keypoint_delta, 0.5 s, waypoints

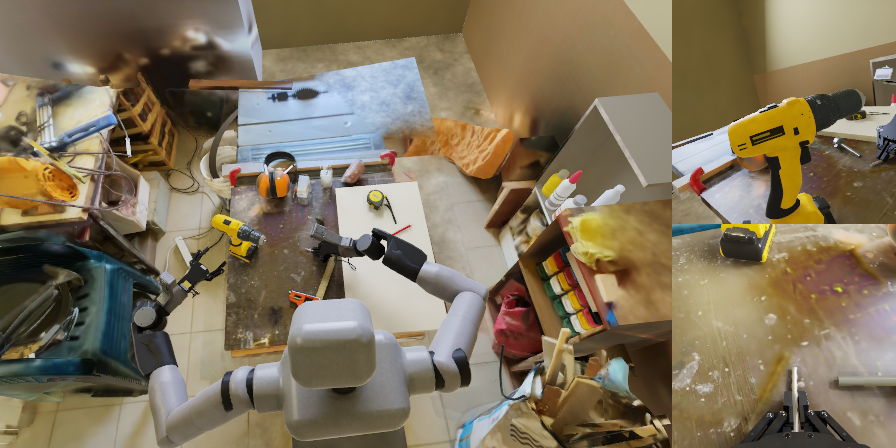R -106 1247 582, -72 65 25, 30 -3 95, 4. L -431 1155 517, 60 7 80, 78 17 -60, 70. Camera 1260, -2 87 48, 100 3 0

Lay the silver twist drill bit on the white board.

R502456501501501504499502496 L500500500500500500500501500
